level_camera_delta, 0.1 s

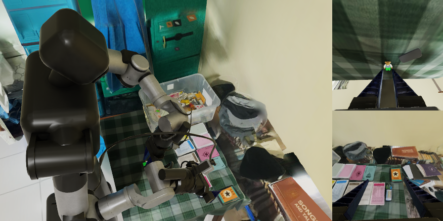R 185 1005 462, 75 56 34, 41 1 -91, 103. L -87 1100 594, -39 91 -16, 36 0 -93, 29. Camera 1123, 0 78 63, 100 0 0

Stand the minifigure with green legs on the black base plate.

L501505499500499500499
